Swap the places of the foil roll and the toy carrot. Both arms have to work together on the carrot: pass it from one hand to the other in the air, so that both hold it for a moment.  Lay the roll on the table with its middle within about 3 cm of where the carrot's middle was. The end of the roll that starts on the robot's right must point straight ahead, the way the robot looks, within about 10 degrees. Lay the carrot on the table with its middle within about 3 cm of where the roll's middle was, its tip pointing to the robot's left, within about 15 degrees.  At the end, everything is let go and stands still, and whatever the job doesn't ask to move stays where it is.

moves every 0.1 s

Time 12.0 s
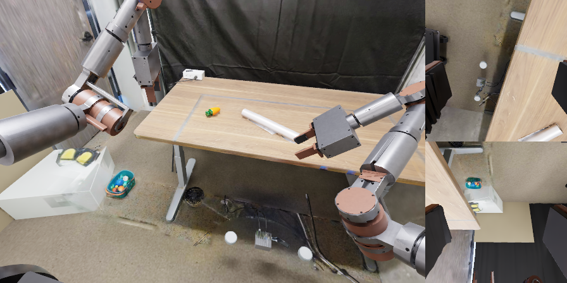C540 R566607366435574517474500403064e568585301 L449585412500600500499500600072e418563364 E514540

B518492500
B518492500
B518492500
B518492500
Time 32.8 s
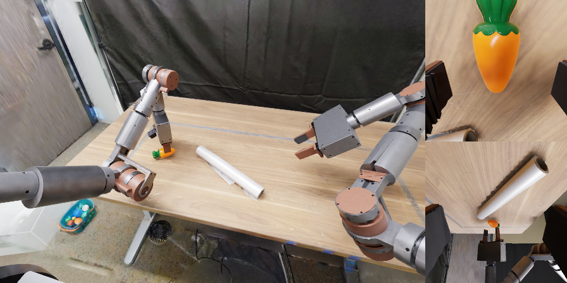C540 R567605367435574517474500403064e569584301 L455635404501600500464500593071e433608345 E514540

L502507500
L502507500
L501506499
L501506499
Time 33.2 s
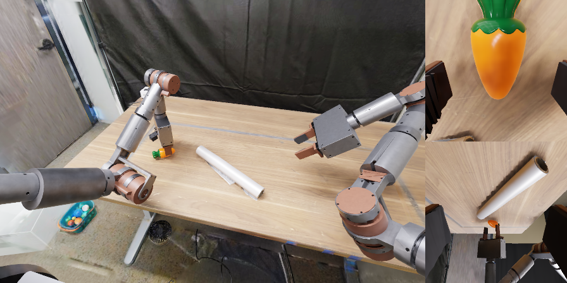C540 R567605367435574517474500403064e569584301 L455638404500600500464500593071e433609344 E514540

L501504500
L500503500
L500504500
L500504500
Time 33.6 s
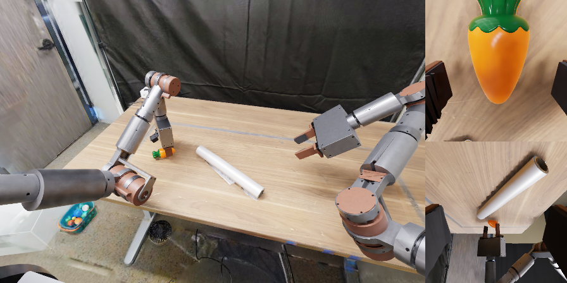C540 R567605367435574517474500403064e569584301 L455640404501600500464500593071e433610344 E514540

L500503500
L500503500
L500503500
L500502499
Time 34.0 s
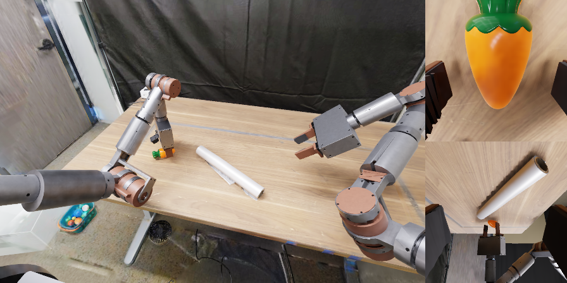C540 R567605367435574517474500403064e569584301 L455641404500600500463500593071e433610343 E514540

L500502499
L501503500
L500503500
L500502500
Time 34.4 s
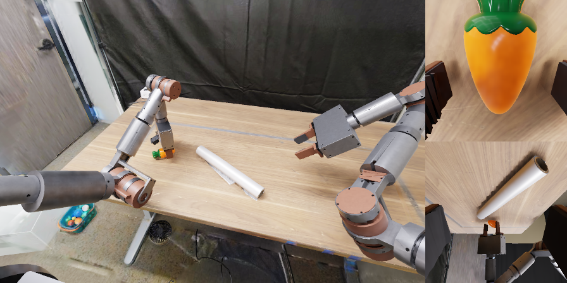C540 R567605367435574517474500403064e569584301 L456642404500600500464500593071e432611343 E514540

L500502500
L500502500
L500502500
L500502500
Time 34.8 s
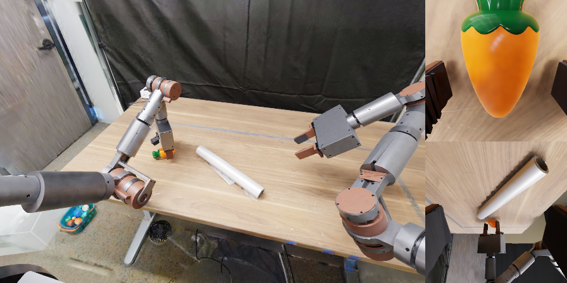C540 R567605367435574517474500403064e569584301 L456643404501600500464500593071e432611343 E514540

L500502500
L500501500500500500495
L500500500500500500495
L500500500500500500491
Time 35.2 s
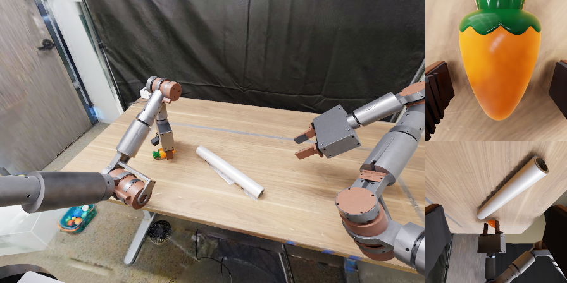C540 R567605367435574517474500403064e569584301 L456644404501600500463500593066e432612342 E514540

L500500500500500500491
L500500500500500500491
L500500500500500500491
L500500500500500500491
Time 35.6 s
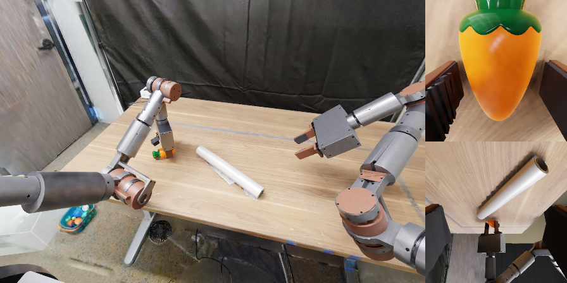C540 R567605367435574517474500403064e569584301 L456644404501600500463500593052e432612342 E514540

L500500500500500500491
L500499500500500500491
L500499500500500500491
L500500500500500500491
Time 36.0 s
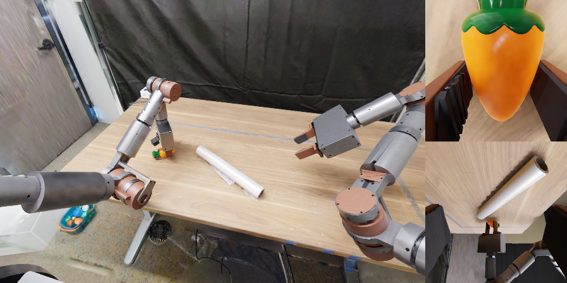C540 R567605367435574517474500403064e569584301 L456644404500600500464500593040e432612342 E514540

L500500500500500500491
L500499500500500500491
L500499500500500500491
L500500500500500500491
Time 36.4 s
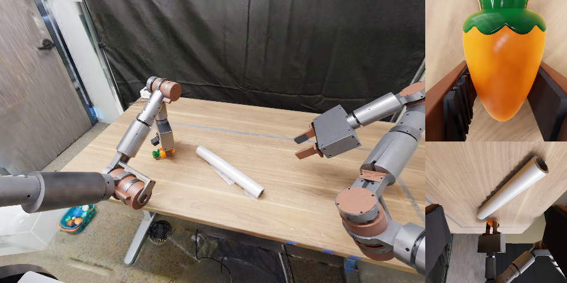C540 R567605367435574517474500403064e569584301 L456644404500600500464500593035e432612342 E514540

L500500500500500500495
L500499500500500500495
L500500500500500500495
L500500500500500500506
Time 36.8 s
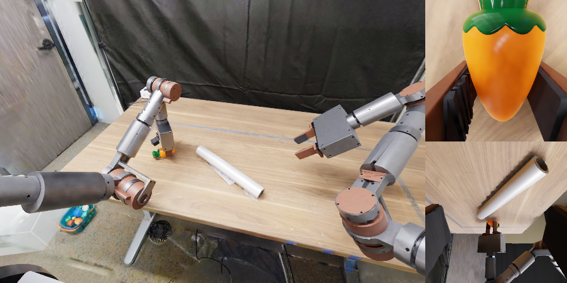C540 R567605367435574517474500403064e569584301 L456644404500600500464500593035e432611343 E514540

hold
hold
L506484498500508500500
L512469496500515500500
L518467495501517500500
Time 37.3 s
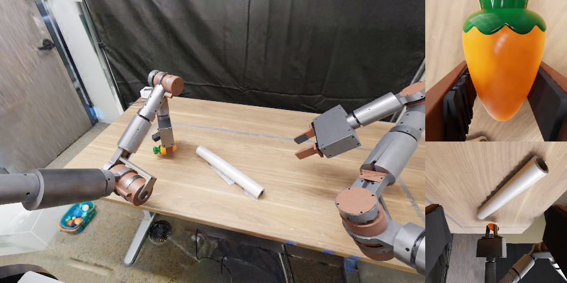C540 R567605367435574517474500403064e569584301 L458639403500600500474500597035e433609344 E514540

L522469493501517500500
L525471492500517500500
L527473492500517500500
L528474491500517500500e506480509
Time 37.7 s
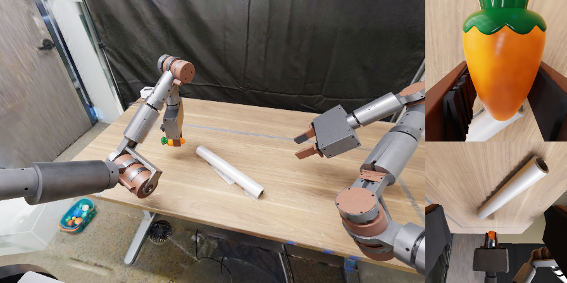C540 R567605367435574517474500403064e569584301 L471625398500600500505500600035e439600347 E514540

L528475490500517500500e504479509
L515485495501510500500
L504496500
hold
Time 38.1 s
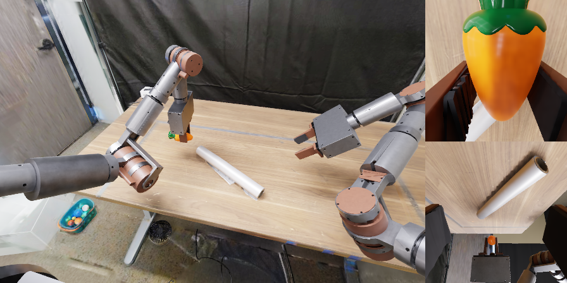C540 R567605367435574517474500403064e569584301 L476619397501600501517499599035e440596349 E514540

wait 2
Le500499500
L501500500500502500500e501499500
L502500499500505500500e501499500
L504500499500507500500e501498500
L505500500500510500500e502497500
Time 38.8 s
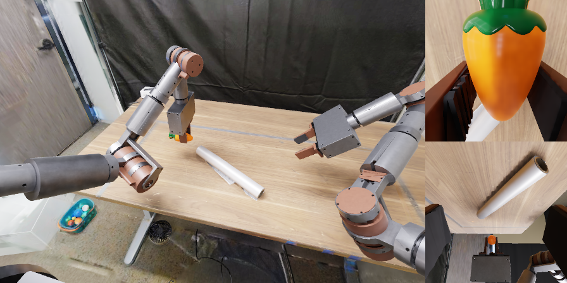C540 R567605367435574517474500403064e569584301 L477619396500600500525500597035e440595349 E514540

L506500499500512500500e502497500
L508500499500514500500e502497500
L509500499500516500500e502497500
L509500498500518500500e502497500
